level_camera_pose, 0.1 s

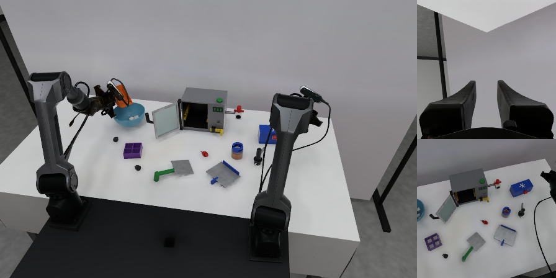R 395 692 961, 60 45 66, -68 -14 72, 24. L -420 733 1122, 13 45 88, -45 -77 45, 10. Camera 888, 0 65 76, 100 0 0
R599673490560545566432486572024 L395683530513545588455423545010

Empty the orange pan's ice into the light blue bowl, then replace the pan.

L403681527517541590443430543000
